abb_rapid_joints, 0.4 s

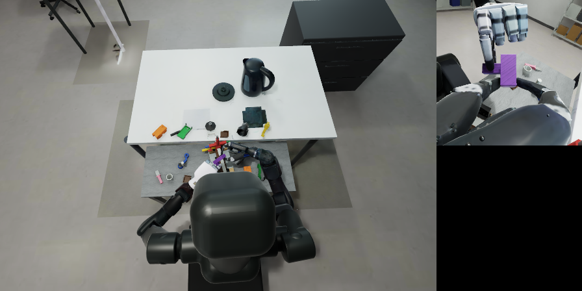R joints -30 -15 9 -1 5 8 50, 393 9 140, -45 83 -32, 80 54 26, 16, tips 0 101 166, -2 142 180, -10 98 117, -31 99 119, -48 100 120. L joints -12 29 -38 -27 82 -3 10, 351 28 122, 67 -46 -58, 20 -64 74, 15, tips -7 114 157, -7 157 166, 8 110 110, 33 113 109, 41 114 111. Camera 40 24 1092, 40 1 -92, -2 -100 -2
T_ROB_R: MoveAbsJ [-29.5,-15.0,9.4,-0.8,4.9,7.6,49.6], vmax, fine, tool0;
T_ROB_R: g_MoveTo 15.6;
T_ROB_R: Set_thumb [-0.2,101.3,165.6];
T_ROB_R: Set_index [-2.2,141.6,179.7];
T_ROB_R: Set_middle [-9.6,97.7,117.0];
T_ROB_R: Set_ring [-30.6,98.9,118.9];
T_ROB_R: Set_little [-47.8,100.4,120.4];
T_ROB_L: MoveAbsJ [-12.4,28.9,-37.7,-26.6,81.6,-3.1,9.8], vmax, fine, tool0;
T_ROB_L: g_MoveTo 14.6;
T_ROB_L: Set_thumb [-6.9,114.2,156.9];
T_ROB_L: Set_index [-6.6,156.8,165.9];
T_ROB_L: Set_middle [7.8,109.5,109.6];
T_ROB_L: Set_ring [32.7,112.7,109.3];
T_ROB_L: Set_little [41.3,114.3,110.9];

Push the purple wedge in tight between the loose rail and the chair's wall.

T_ROB_R: MoveAbsJ [-29.5,-15.0,9.5,-0.8,4.9,7.6,49.6], vmax, fine, tool0;
T_ROB_R: g_MoveTo 47.6;
T_ROB_R: Set_thumb [-0.5,96.6,167.7];
T_ROB_R: Set_index [-3.6,156.0,182.0];
T_ROB_L: MoveAbsJ [-12.5,28.8,-37.9,-27.0,81.7,-2.9,9.5], vmax, fine, tool0;
T_ROB_L: g_MoveTo 0.0;
T_ROB_L: Set_index [-6.6,156.9,165.9];
